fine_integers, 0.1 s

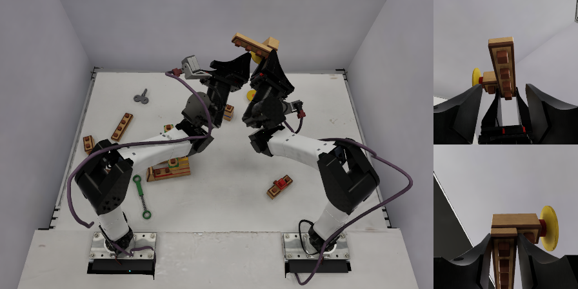R 441 -135 390, 87 -45 21, 39 35 -85, 31. L 408 -45 409, 90 -24 36, -43 -41 80, 58. Camera -167 21 965, 49 -1 -87, 0 -100 1
44076,-13451,39021,-4292,14195,-12776,3126,40836,-4532,40898,12698,5217,15907,5806

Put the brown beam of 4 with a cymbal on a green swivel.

44126,-12451,38722,-3659,14051,-12200,0,40836,-4532,40898,12698,5217,15907,5724
